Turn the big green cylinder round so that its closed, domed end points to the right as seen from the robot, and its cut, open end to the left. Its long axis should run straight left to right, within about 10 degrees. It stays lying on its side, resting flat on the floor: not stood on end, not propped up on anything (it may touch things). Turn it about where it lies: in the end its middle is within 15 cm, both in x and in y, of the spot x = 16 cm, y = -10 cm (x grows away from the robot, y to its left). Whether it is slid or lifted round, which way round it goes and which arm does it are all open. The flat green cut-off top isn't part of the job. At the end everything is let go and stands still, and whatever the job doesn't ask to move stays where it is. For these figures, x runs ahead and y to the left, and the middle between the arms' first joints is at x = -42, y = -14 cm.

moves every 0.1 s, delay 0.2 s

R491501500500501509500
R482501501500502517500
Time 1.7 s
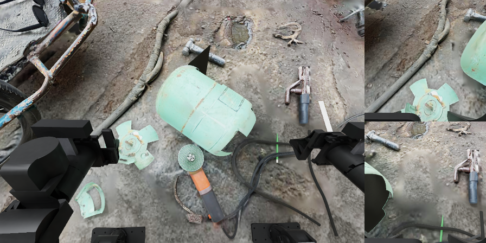C575 R604616265499568573600500500074 L449616264501568573600499499073

R469502502499504531500
R460503502499505541500
R456505502498506548494
R453509501497506551494
R453511501495505553500
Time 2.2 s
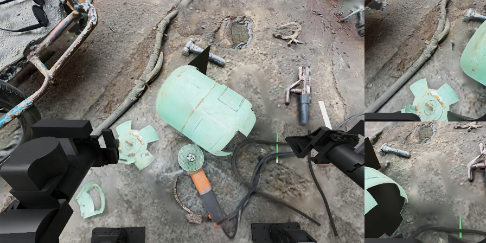C575 R595615266483563576595531496070 L449616264501568573600499499073

R455507503496505554500
R459502506497505555495
R462497507498506555495
R466493509499506555500
R470489510500506554500
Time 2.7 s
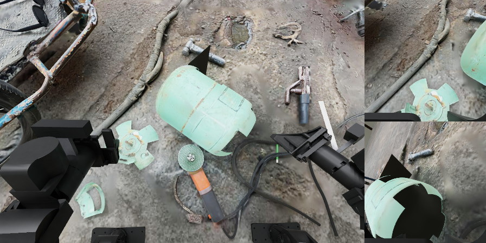C575 R579620268453543577553583486062 L449616264501568573600499499073

R474487511501505554500
R477489513500505554500
R479492512500503546495
R482490511500502537495
R490486507502502524500
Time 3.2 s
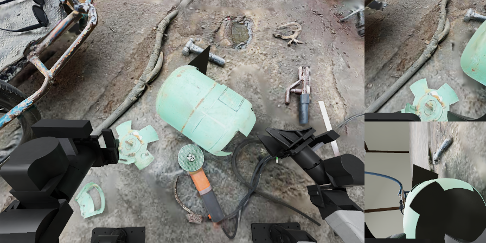C575 R571621273444515582501598482060 L449616264501568573600499499073

R497488503502503515500
R501498500500503508500
R501510499496502505500
R500516499494501503500
R500519499493501502500
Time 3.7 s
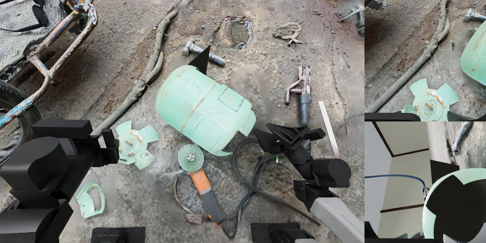C575 R568612275443497582482598491058 L449616264501568574600499499073

R500519500493501502500
R500515500494501501500
R500507500497501500500
hold
hold
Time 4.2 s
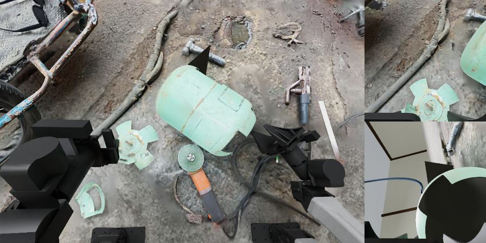C575 R568617274444501583480597485058 L449616264501568574600499499073

hold
R493499509
R487498518
R482498527
R482494534
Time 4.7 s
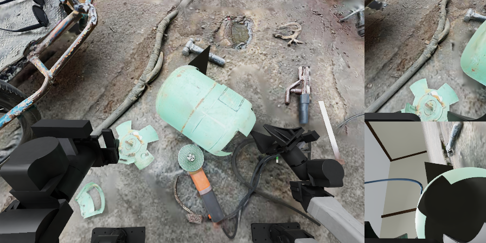C575 R566618275444502583480597484058 L449616264501568574600499499073

R487492531
R491492526
R496494517501501500493
R499495512501501500493
R500495508501500500487
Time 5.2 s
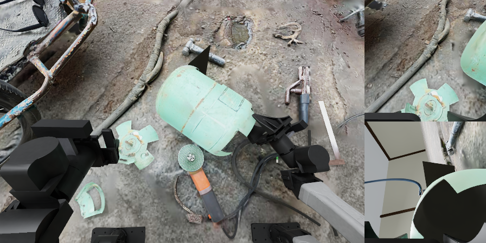C575 R560618284443502582480597484053 L449616264501568574600499499073

R499495507501500500487
R499495507501500500487
R499503505498500499487
R499501505499500499487
R498507502498499498488
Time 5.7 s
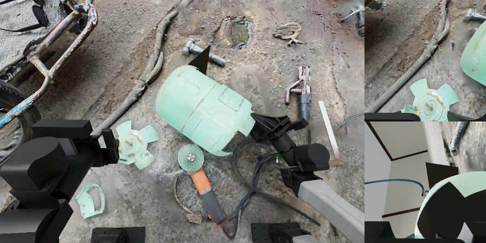C575 R561615285444499583478597487022 L449616264501568574600499499073

R498507502498499498493
R498507502498499498493
R495496507498498498488 L506498499501499498500
R491485514497497498493 L512496497501498495500
R497477529498491498493 L523491494502497491500
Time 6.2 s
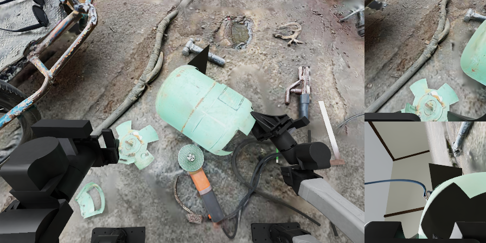C575 R560613287444499583478597486020 L449616264501568574600498500073

R504474540499485498489 L534488492503496487500
R526479540500481498493 L539486490504494485500
R544485532501479499490 L538486490504492484500
R559485524503481499494 L537487491503490483495
R569477523506484499494 L536489492502490483495
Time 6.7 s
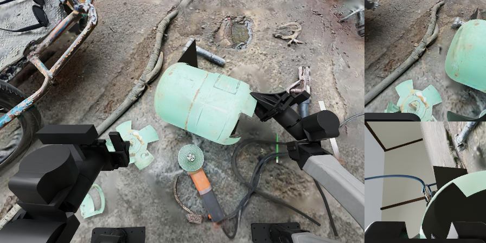C575 R561609302429504570481595476016 L462611262510563577599485500073

R575464520508486500490 L536490494503489482500
R578450516512487500490 L535489495503489482500
R581439508515489500493 L535488495504488481500
R583433500517491499493 L534490496504488481500
R583429485517495498490 L535493497503488481496
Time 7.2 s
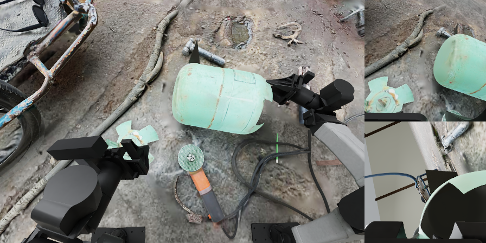C575 R583614317418508556484592464018 L478605258517557581593464506067

R582427472517497497490 L534495497503488481500
R568428451518498496491 L534498498502488480495
R554429436519498495492 L534499498502487480500
R524431423519497493495 L534498500503487479500
R497426412522496491495 L534497501504487479500
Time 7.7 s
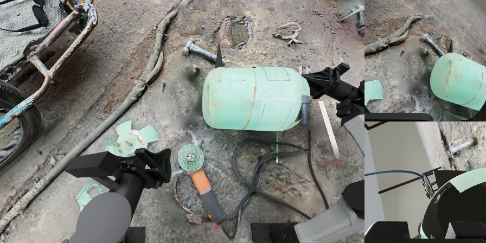C575 R610609312418504557482592467014 L496598255524546586580440510062

R475423408525494489490 L534498502504486478500
R466427407527493488490 L535498504504486478500
R460435413527494488490 L536499505503486477494
R456445418523495490490 L536502508503486478494
R451453430519504491490 L536507509503486478500
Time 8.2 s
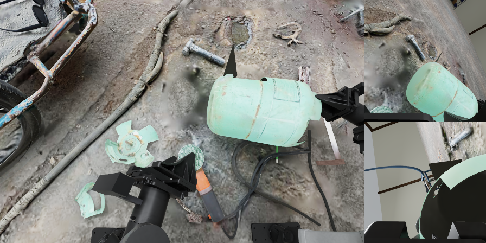C575 R603600290419504558487596475016 L510593253526534590561421512056

R448460439517511492490 L535508509503487478500
R450465453514519493490 L534508509503487478500
R453470467512524495490 L533505509504487477500
R458477481509528498490 L532505509505487477495
R464484490506531500490 L531506508505487477495
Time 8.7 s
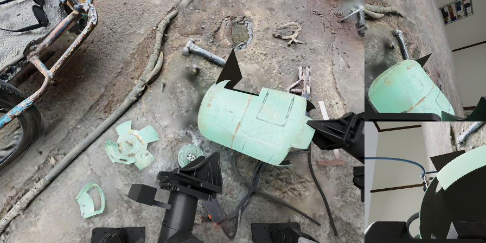C575 R583592271429505570497599490015 L525590254524521595535407512055

R470491499503534502492 L530508509504488477495
R475497506501536503493 L529508509504488477500
R481503511499538504493 L527509509505488476500
R486509514497541505494 L526507509505488476500
R497513514496538504495 L521506507505490479500
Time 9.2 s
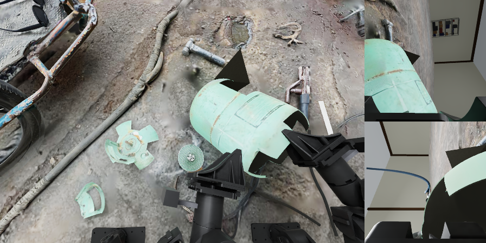C575 R560586267456499590499600501009 L539590256516508598504400507048

R506517514496536504495 L517504506504492482500
R507519509496523503492 L522508501502499488500
R505518506496513502493 L522511497500503494500
R502516503497505502493 L522513494499506498500
R499516501496501502493 L521514492499507501500
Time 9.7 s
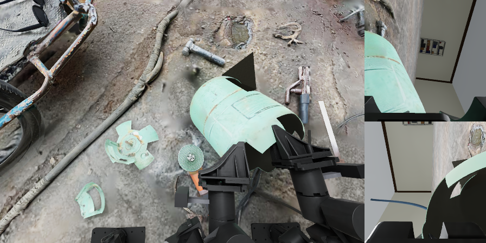C575 R560585270488498599498600502008 L538587260502500600484401500047

R497516501496499502493 L520516493499506502500
R496517500496499502493 L519517494498506503500
R496517500496498501493 L518517495498506503500
R495516499497497501493 L517517495498506504500
R493516499497497501493 L515517495498506505500
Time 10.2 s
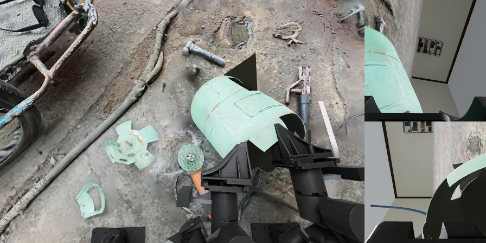C575 R561585270492498600497600502007 L540587260502499600480402499047

R493516499497496501493 L515516495498506506500
R492516498497496501493 L514517495497506506500
R492515498497496501493 L514517495497506507500
R492516498497496501493 L514517495497506507500
R492516498497496501493 L514517495497506507500
R492515498497496501493 L514517495497506507500
R492515498497496501493 L514517495497506507500
R492515498497496501493 L514517495497506507500
R492515498497496501493 L514517495497506507500
R500500500500500500493 L500500500500500500500
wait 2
R499502501
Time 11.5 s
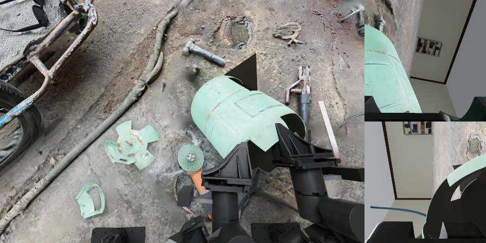C575 R561585270493498600497600502007 L540586260502498600478402499047

R499503500 L500498491500500502500
R500503499 L498495482499499504500
R503505493 L497494470499498507500
R505507488 L495493465498498509500
R506508486 L486491472499495508500
R509510482 L470486486499489506500
R511510481 L463482493500486504500
R511510481 L462483495500485504500
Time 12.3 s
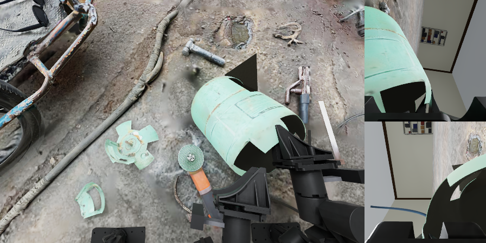C575 R562586269493498600498600502008 L549588245513501599486401502047

R510508482 L466483494501486503500
R508507485 L467484498501487503500
R507506486 L466483501501487502500
R508505487 L466483502500487501500
R508505486 L467483500500488500500
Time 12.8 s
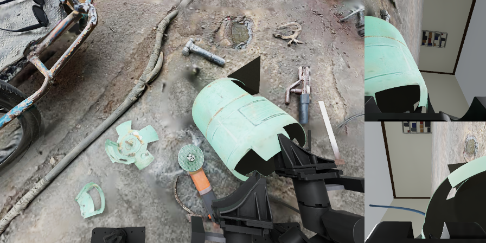C575 R564588264492499600498600501009 L547588240509501600492400502047

R509505486 L468482500500488500500
R508504488 L468480502501489498500
R507502491 L468478506501488497500
R506501493 L467477508502489496500
R505500494 L468477508501489496500
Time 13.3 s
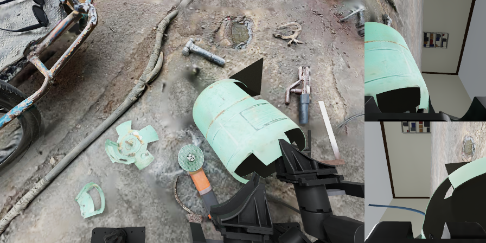C575 R565589262492499600499600501009 L547589238508502600496400503047

R505500494 L469477508501489496500
R505500494 L469478508501489496500
R504500495 L472479508501490495500
R503498497 L479485506501492496500
R501497499 L488494505501495499500
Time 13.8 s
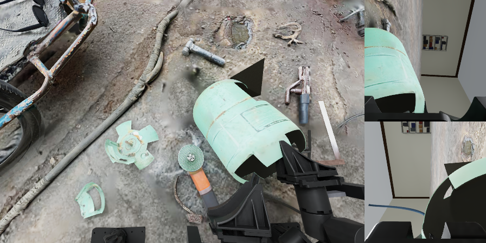C575 R566590260492499600499600501009 L543585238504501600494400502047

R501497499 L495502505500497501500
R501497499 L499504503
R501497499 L501504502
R500497500 L502504500
R500497500 L503504500
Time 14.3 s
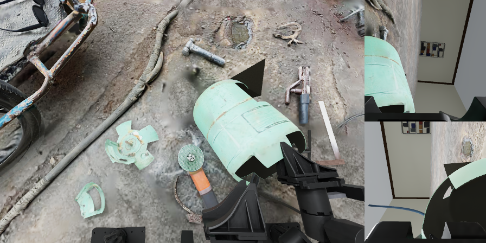C575 R566590260493499600499600501009 L539583239499501600491400501047

R500496500 L503504500
R500497500 L503504500
R500497500 L503504500
R500497500 L503504500
R500497500 L502504500
R500497500 L502503500
R500497500 L502503500
R500495500501500501514 L502503500
R500493500501500501511 L502503500
R499493500501496501510 L502503500
R497491500502491501495 L502503500
R495482500505485503500 L501503500
R493480500506479503500 L501502500
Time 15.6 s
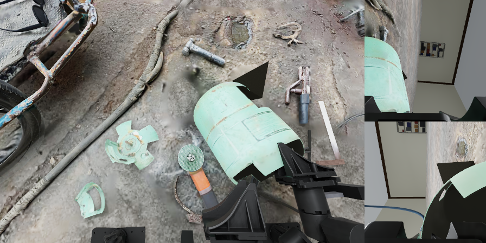C575 R566594260490504599500600496019 L539583239499501600491400501047

R490479498506475503500
R486478496507471503500
R481477494508470503500
R480473493509470503500
R482469492512477503493
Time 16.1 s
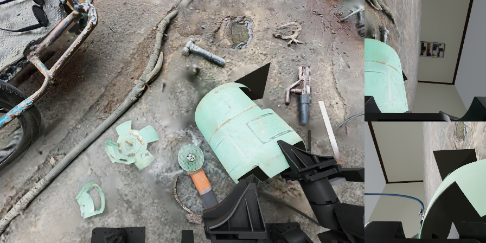C575 R566597261468509594498599490020 L539583239499501600492400501047

R487468493513485502493
R490468494513491502489
R492469495512492501489
R492469495512493502493
R492470494511493502493
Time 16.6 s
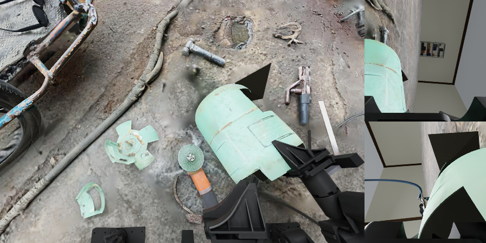C575 R565597261456508589498599490018 L539583239499501600492400501047

R492470495511493502493
R492470495511493502490
R492470495510494502490
R493471494509494503490
R494473494508495504490
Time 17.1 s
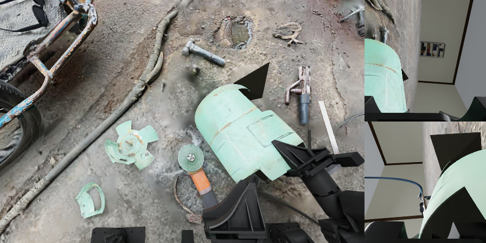C575 R564597261454507589499600492017 L539583239499501600492400501047

R494473493508495504490
R494474493508496504490
R494474493508496504490
R495475493508496503490
R495476493507496503490
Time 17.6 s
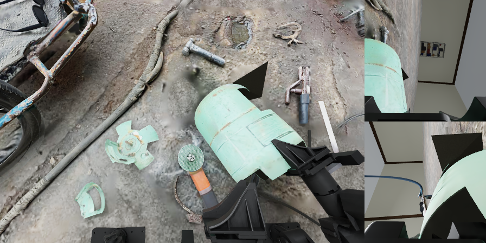C575 R564596262454507588499600492016 L539583239499501600492400501047

R495477493507496504490
R496478494506497504490
R496481494506497504490
R497483495505498504490
R497483496505498504490
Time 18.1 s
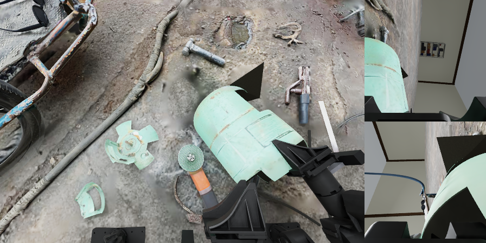C575 R564595261452505588500600494014 L539583239499501600492400501047

R498483496505499504490
R498483496504499504490
R498484496504499504490
R498484496504499504490
R498484496504499503490
R498484496505499503490
R499485497506499502490
R500485498506500501490
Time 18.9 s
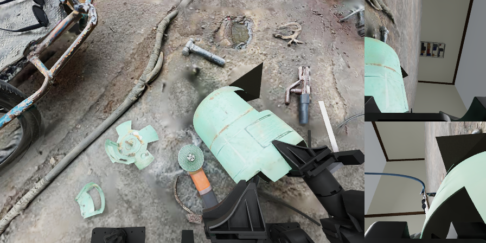C575 R563594261451505587498600493014 L539583239499501600492400501047

R501485498506500501490
R501485499506501501490
R501486499507501501490
R502486500507501500490
R502486501507501500490
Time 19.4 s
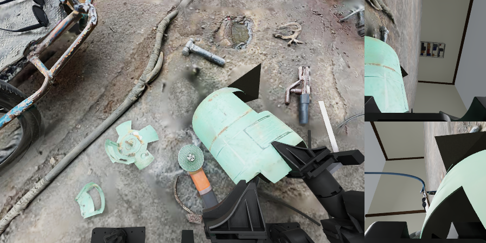C575 R562594260450506586497600492015 L539583239499501600492400501047

R503486502507501500490
R503486502507501500490
R503486502508502500490
R503487502508502500490
R503487502508502500490
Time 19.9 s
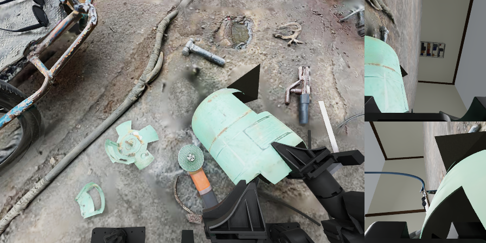C575 R562594260449506586497600491015 L539583239499501600492400501047

R503487502508502500490
R504490503506498500490
R505493504503495500490
R511495509502488500490
R515497515501482501490
R520497525500479503490
R523497531500478505490
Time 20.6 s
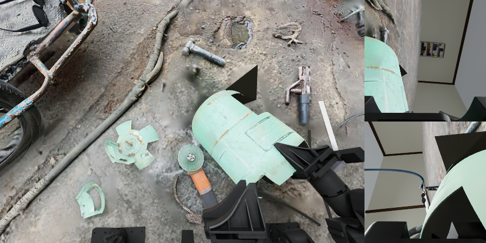C575 R566593262440508579496599487015 L539583239499501600492400501047

R518497525501482504490
R517497528501485505490
R516497530499487505490
R517497533498488506490
R519497537494493508490
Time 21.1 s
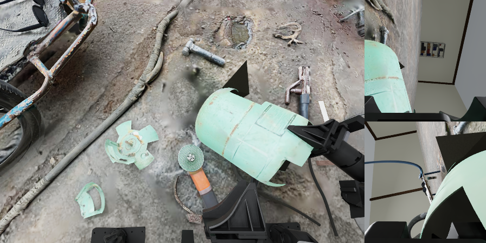C575 R574593272426509567492597478015 L539583239499501600492400501047

R520498539490498509490
R519499536489501509490
R521500537487507509490
R523500537484513510490
R521500529485520510490
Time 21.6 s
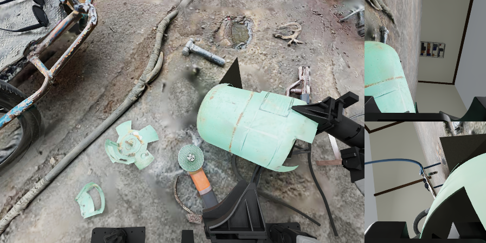C575 R579593285421508561486594469015 L539583239499501600492400501047

R521500524485527509490
R517499513489532508490
R514499501492535506490
R508497490497536502490 L505501501500501502500
R504497487500536500490 L510502502499501505500
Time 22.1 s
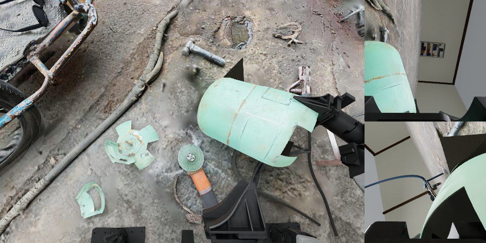C575 R581594288436513576473588462015 L539583239499501600492400501047

R505498488501537500490 L518502504499502509500
R508499490502538501490 L524500505498504513500
R510500493503540501490 L524497507498505516500
R514501497504540501490 L520497507498505516500
R521501504504535502490 L513498506498503514500
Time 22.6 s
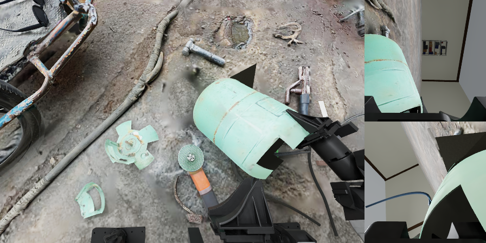C575 R572593279457516589470590469015 L546586240501502600501400502047

R525502507504534502490 L509501505498503514500
R526503509504532503490 L507502505498503513500
R525503507505532502490 L506501505498503512500
R526504507505530502490 L505499505498502510500
R528504508505528503490 L505498504499502509500
